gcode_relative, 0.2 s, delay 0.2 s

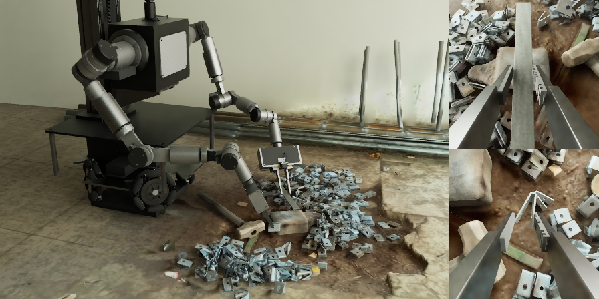R 520 -167 77, 40 22 -89, 49 -87 0, 24. L 524 39 107, 34 -53 -77, -85 -53 -1, 24. Camera 906 -1674 910, -32 88 -34, 94 35 0

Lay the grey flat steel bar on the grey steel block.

T1 G91 G1 X0.1 Y0.3 Z0.2 A0.0 B0.0 C0.0 S0.0
T2 G91 G1 X13.0 Y-8.3 Z-12.1 A-0.3 B0.0 C2.0 S0.0
